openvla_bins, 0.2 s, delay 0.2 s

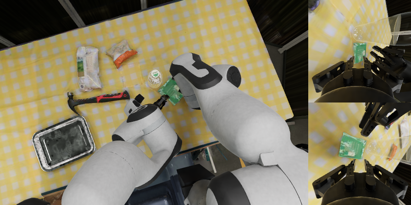R 106 -100 934, -40 -8 91, -80 -45 -39, 30. L 42 -7 918, 45 -41 79, 48 -64 -60, 30. Camera 973, 0 -13 -99

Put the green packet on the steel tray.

128 129 135 127 126 131 89 129 126 134 128 128 128 89
